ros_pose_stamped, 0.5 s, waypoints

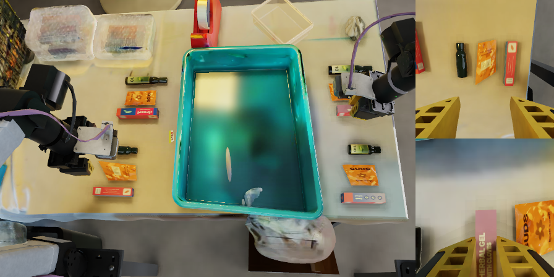R 374 -235 34, -3 45 -89, 100 -1 -4, 14. L 226 344 135, -1 -16 -99, -100 1 1, 48. Camera -1 0 846, 34 12 -93, 4 -99 -12
right_pose: {position: {x: 0.3739, y: -0.2352, z: 0.0340}, orientation: {x: -0.694, y: -0.682, z: -0.150, w: 0.176}}
right_gripper: {position: 0.0138}
left_pose: {position: {x: 0.2259, y: 0.3440, z: 0.1351}, orientation: {x: 0.702, y: -0.708, z: 0.054, w: 0.062}}
left_gripper: {position: 0.0482}

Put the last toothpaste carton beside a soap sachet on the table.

right_pose: {position: {x: 0.3783, y: -0.2294, z: 0.0239}, orientation: {x: -0.682, y: -0.684, z: -0.179, w: 0.187}}
right_gripper: {position: 0.0114}
left_gripper: {position: 0.0498}
